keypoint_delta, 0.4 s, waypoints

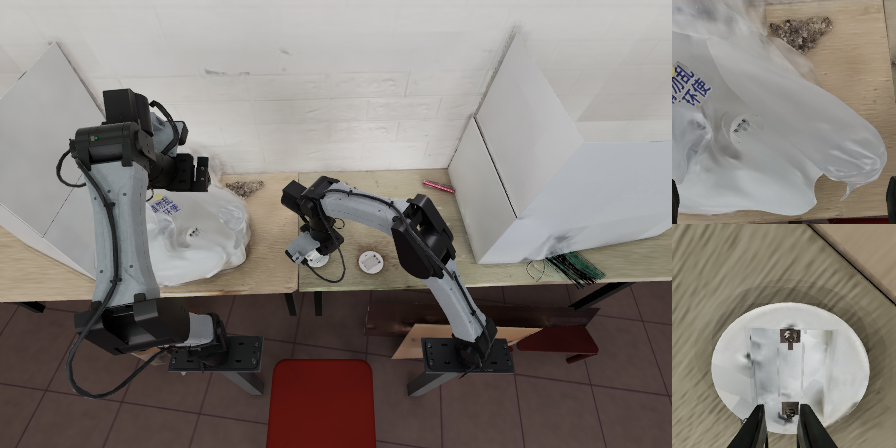R -12 839 451, 2 100 -1, -67 2 74, 17. L -300 561 460, 0 87 49, 100 -1 1, 98. Camera 867, 2 84 54, 100 -3 0

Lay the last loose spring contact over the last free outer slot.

R511486496485502510492499504 L500500500
